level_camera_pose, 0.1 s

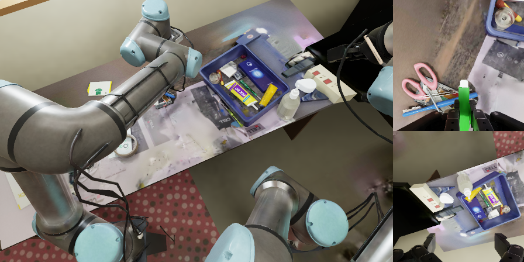R 368 524 424, -3 88 48, -100 2 -9, 87. L -132 833 593, -2 100 -2, 74 0 -67, 17. Camera 957, -2 92 39, 100 2 0
R592631356497588548400502491087 L467708398498600498574500433017

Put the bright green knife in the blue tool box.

L467707398498600498574500433000
